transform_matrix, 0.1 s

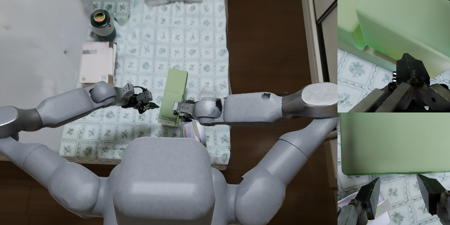R 383 -41 200, 28 30 -91, 96 -12 25, 50. L 397 66 197, 11 -69 -72, -96 -26 11, 0. Camera 19 -7 1353, 29 2 -96, 5 -100 0
right matrix: 0.031 0.960 0.278 0.383 0.948 -0.117 0.297 -0.041 0.318 0.254 -0.913 0.200; gripper: 0.050
left matrix: 0.261 -0.959 0.109 0.397 -0.677 -0.263 -0.688 0.066 0.688 0.105 -0.718 0.197; gripper: 0.000

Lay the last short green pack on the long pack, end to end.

right matrix: 0.014 0.960 0.278 0.391 0.945 -0.104 0.310 -0.037 0.326 0.258 -0.909 0.184
left matrix: 0.256 -0.961 0.103 0.402 -0.666 -0.252 -0.702 0.058 0.701 0.111 -0.705 0.182
